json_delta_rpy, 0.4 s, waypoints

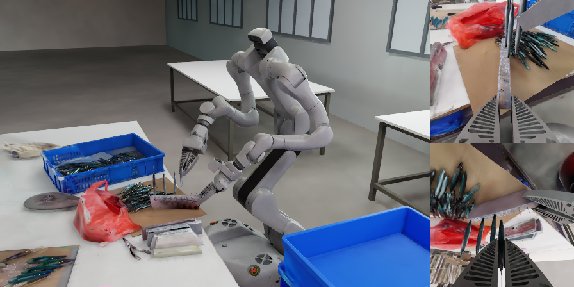R 460 113 167, 60 48 -64, -64 76 -3, 10. L 410 172 42, 65 -29 -70, -41 -91 0, 25. Base. Camera 1011 1639 895, -40 -85 -34, -91 42 0

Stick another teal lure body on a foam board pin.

{"right": {"position": {"x": 6.3, "y": 11.5, "z": -10.9}, "rotation": {"roll": 1.3, "pitch": 1.8, "yaw": -1.1}, "grip": 0.00}, "left": {"grip": 0.16}, "base": {"forward": -0.2, "left": 0.3, "turn_left": 0.0}}
